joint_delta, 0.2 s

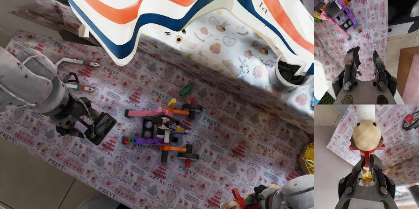R joints 55 -81 -80 -124 -48 -20 -6, 269 -184 158, -11 10 -99, 65 76 0, 13. L joints -63 -54 101 -126 42 -19 13, 245 272 184, -6 -36 -93, -99 16 0, 36. Camera 202 52 1030, 20 11 -97, 46 -89 0

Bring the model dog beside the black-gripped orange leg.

R498473549488598499546487 L500500500500500500500501
